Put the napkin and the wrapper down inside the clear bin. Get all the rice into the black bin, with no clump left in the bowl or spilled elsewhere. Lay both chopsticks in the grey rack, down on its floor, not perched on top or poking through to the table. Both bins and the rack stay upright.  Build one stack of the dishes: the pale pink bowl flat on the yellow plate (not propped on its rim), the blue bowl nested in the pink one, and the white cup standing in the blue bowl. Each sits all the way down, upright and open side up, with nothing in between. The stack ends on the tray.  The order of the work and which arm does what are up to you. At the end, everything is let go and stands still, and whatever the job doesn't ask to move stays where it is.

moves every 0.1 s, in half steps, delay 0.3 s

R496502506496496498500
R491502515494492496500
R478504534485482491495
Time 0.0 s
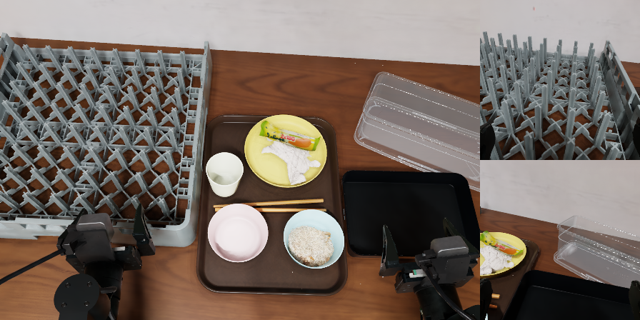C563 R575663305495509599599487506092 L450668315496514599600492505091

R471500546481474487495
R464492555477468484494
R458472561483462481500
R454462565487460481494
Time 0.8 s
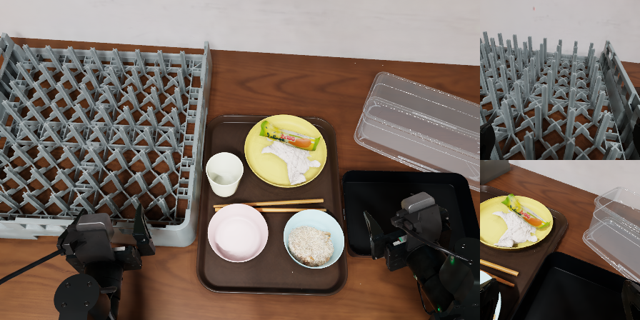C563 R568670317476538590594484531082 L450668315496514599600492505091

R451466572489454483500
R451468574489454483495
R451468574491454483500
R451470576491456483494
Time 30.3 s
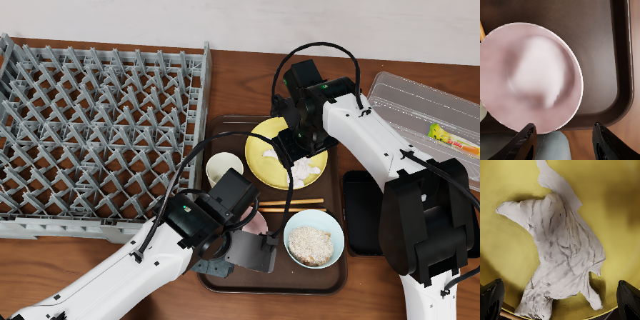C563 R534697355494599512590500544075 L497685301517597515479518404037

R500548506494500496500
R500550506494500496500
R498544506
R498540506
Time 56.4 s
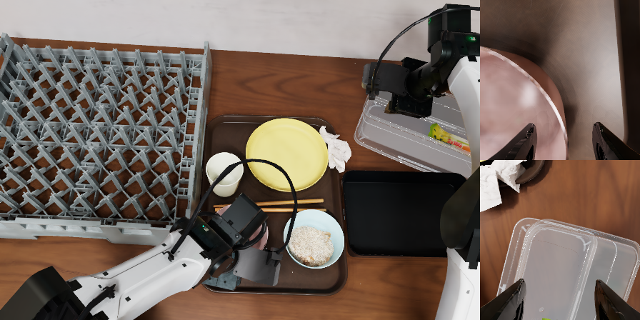C563 R580674375486593534517468593048 L500702299517597515479519404037

R453500463487480463509
R470496474492484468505
R461492483496482470510
R465494482496482470509
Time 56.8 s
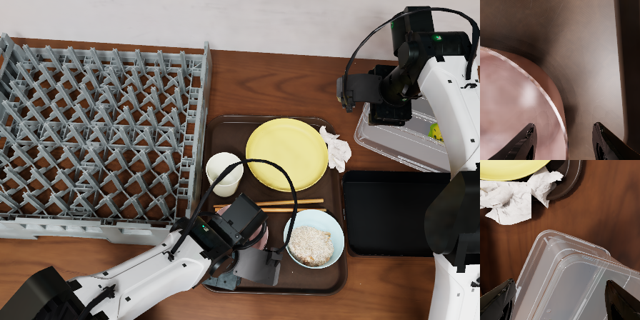C563 R570675369495597526503475597061 L500702299517597515479519404037

R469500482494484468500
R469510484492484472507
R477520490492486474507
R487534493490490477500
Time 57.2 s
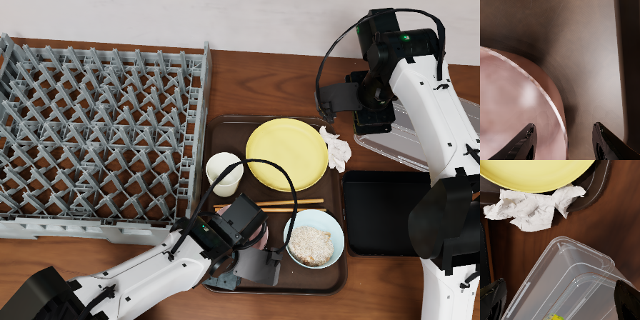C563 R562674365505598522490479597072 L500702299517597515479519404037

R491542493489492479500
R494542494489494483500
R498542496489494485500
R500542500491496489500
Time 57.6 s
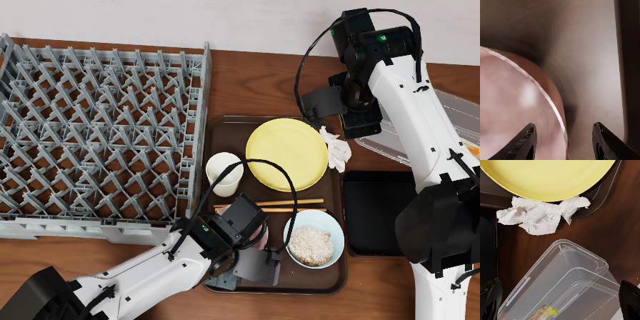C563 R557671363511597522483480596078 L500702299517597515479519404037

R502546500491496489500
R504546498489498491500
R504544496489498491500
R502542498489496491500
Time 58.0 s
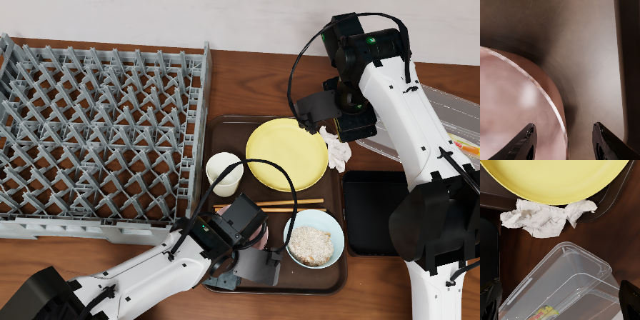C563 R556674362514597519480484597078 L500702299517597515479519404037

R502538496491496491500
R502534498493496490500
R502534496491498491500
R502534496491498491500
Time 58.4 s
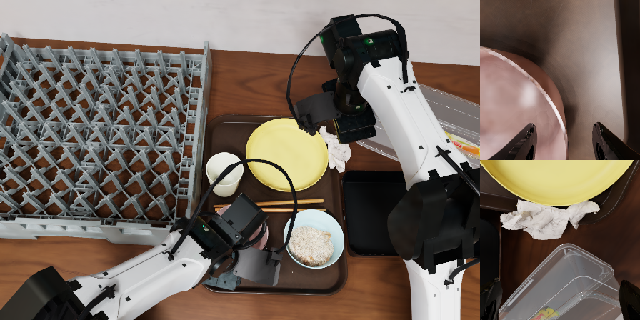C563 R556675362515597518480485597078 L500702299517597515479519404037

R502534496491498493500
R502532498493498492500
R502532498493498492500
R502532496491498493500
R502532496491498493500
R502532498493498492500
R500532498493496492500
R502532496491498493500
R502532496491498493500
R502532496493498492500
R500532498493496492500
R502532496491498493500
R502532496491498493500
R502532496493498492500
R500532498493498492500
R502532496491498493500
R502532496491498493500
R502532496493496492500
R500532498493498492500
R506544496489496491500
R510554495487496489500
R520582497483496487495
R530608496477496484495
R532608492477496484500
R533610488475496484500
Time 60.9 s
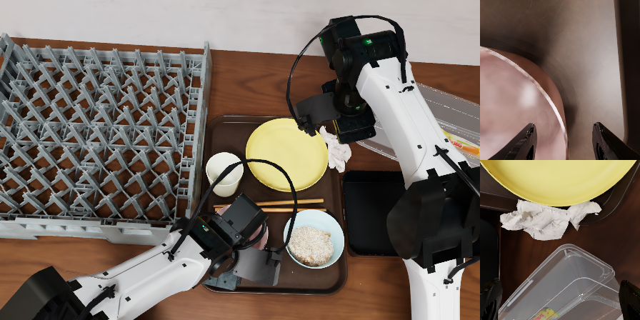C563 R556676363515597518480486597078 L500702299517597515479519404037

R533600488479496485500
R529594488481496485500
R527582484483498487500
R521576485483498487500
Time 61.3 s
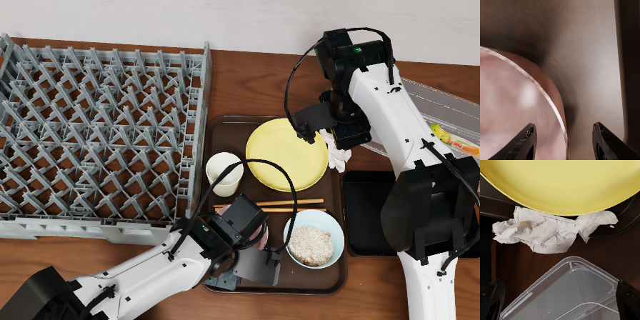C563 R557686363518598512478492597075 L500702299517597515479519404037

R519572483485498489500
R519572485487498489500
R519570483487498491500
R519566481485498491500
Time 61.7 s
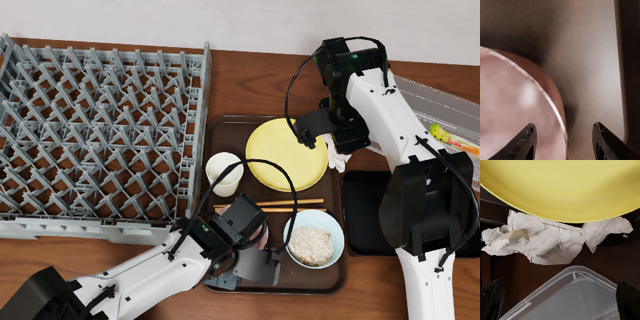C563 R559692364520597510477495597075 L500702299517597515479519404037

R519564481485498491500
R517566481487498491500
R517568479485498491500
R518560477485498489500
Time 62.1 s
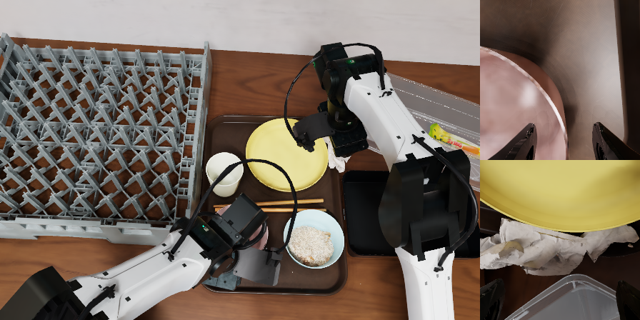C563 R559696364520597510477494597075 L500702299517597515479519404037

R517554479485498491500
R517550479487498491500
R517550481487498491500
R517550479487500491500
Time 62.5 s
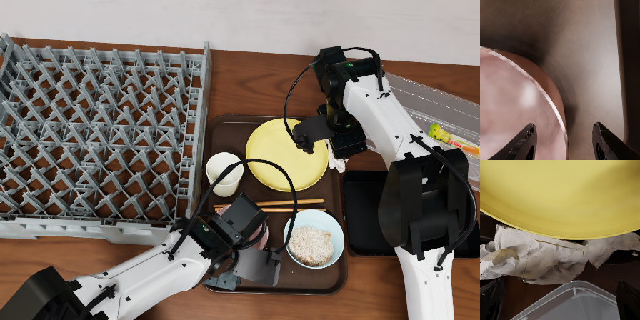C563 R559698364520597510477495597075 L500702299517597515479519404037

R517548481487500491500
R517548481487498491500
R517548481487500491500
R517546481487500491500
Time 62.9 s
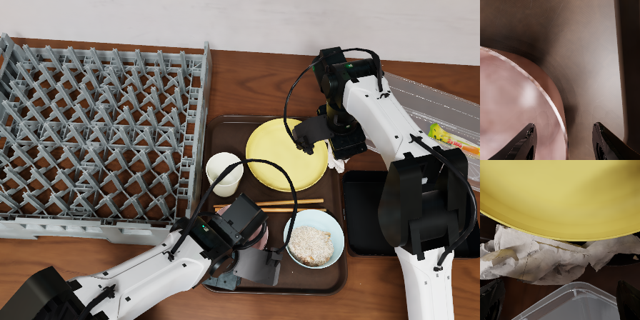C563 R559698364520597510476495597075 L500702299517597515479519404037

R517546481487500491500
R517548481487500491500
R517548481487500491500
R517548481487500491500
R517548481487500491500
R517546481487500491500
R515542481489500493500
R509526487494498494500
R506514494
R504510496
R504510496
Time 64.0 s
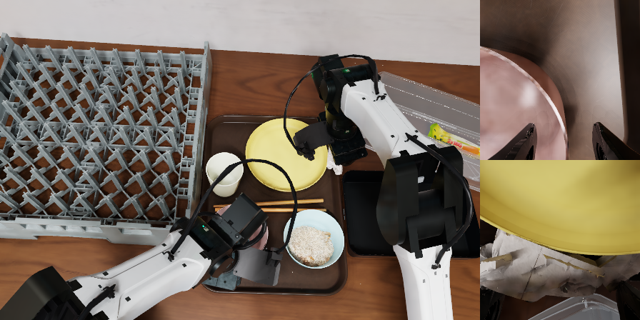C563 R561703362523597506477499597075 L500702299517597515479519404037

R504510496
R502510496
R502510496
R502510496
R502510496
R502510496
R502508496
R502506496
R500504498
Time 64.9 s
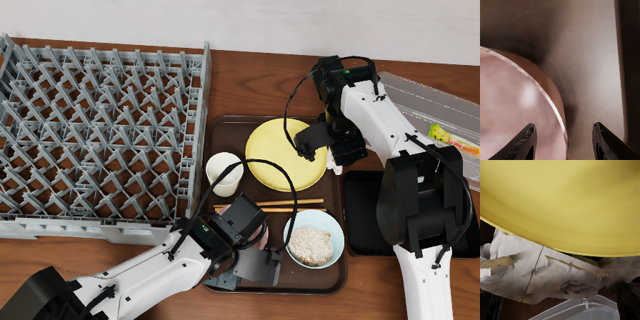C563 R561703362524597506476500597075 L500702299517597515479519404037

hold
hold
hold
hold
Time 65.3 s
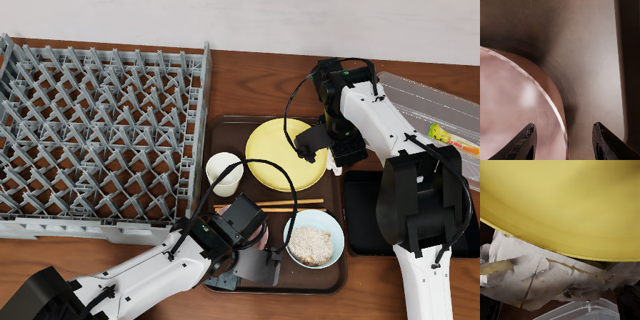C563 R561704362524597505476501597075 L500702299517597515479519404037

hold
hold
hold
hold
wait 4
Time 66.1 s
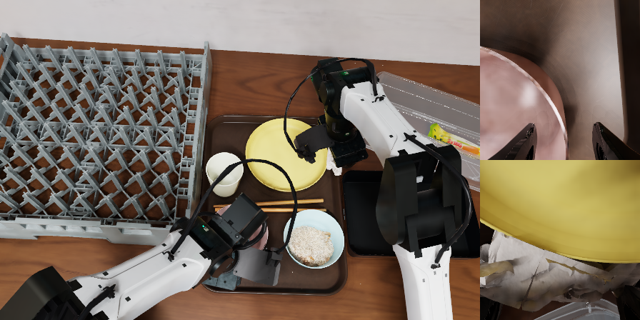C563 R561704362524597505476501597075 L500702299517597515479519404037

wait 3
R498502500
R498508498
R500508498
R500506496
R500502496498502500495
R500502498498502500495
R500502498498502500492
R500502500500502500492
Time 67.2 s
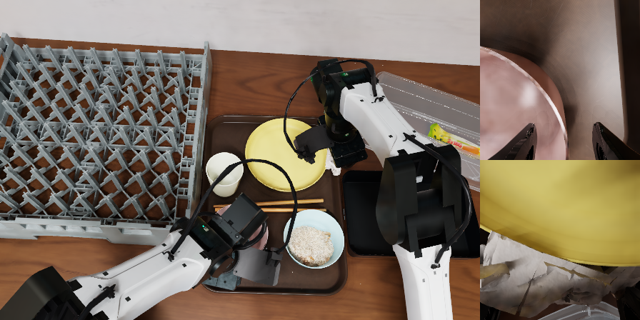C563 R561705362524597506476500597073 L500702299517597515479519404037

R500502500500502500492
R500502498498502500492
R500502496498502500492
R500502498498502500492
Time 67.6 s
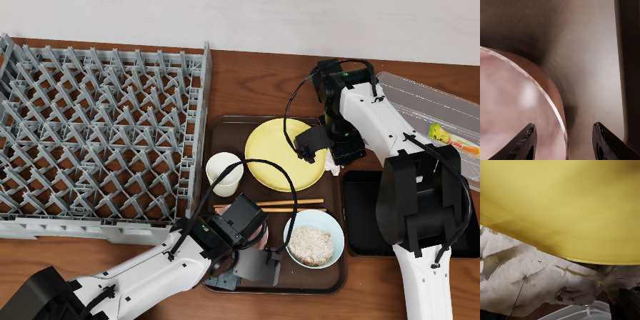C563 R561705362524597506476500597063 L500702299517597515479519404037

R500502496498502500492
R500502496498502500492
R500502496498502500492
R500502496498502500492
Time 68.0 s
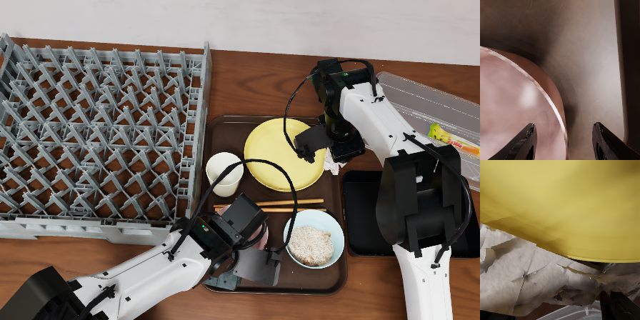C563 R561705362524597507476500597051 L500702299517597515479519404037

R502502496498502500492
R500502496498502500492
R500500496498500500492
R500500498498500502492
